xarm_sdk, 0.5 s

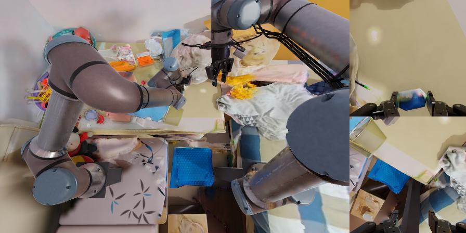R 438 -201 378, -52 -18 -84, 49 -86 -12, 50. L 548 -43 68, 0 -24 -97, -95 29 -7, 47. Camera 73 16 942, 32 -1 -95, 0 -100 1
right.set_servo_cartesian([437.8, -200.6, 378.0, -171.8, 32.1, 34.1])
right.set_gripper_position(482)
left.set_servo_cartesian([548.4, -42.9, 67.9, -175.8, -13.2, -108.1])
left.set_gripper_position(456)

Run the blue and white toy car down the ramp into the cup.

right.set_servo_cartesian([437.9, -200.7, 378.1, -171.8, 32.0, 34.1])
right.set_gripper_position(485)
left.set_servo_cartesian([506.9, 156.0, 139.9, -176.0, -2.8, -100.1])
left.set_gripper_position(65)
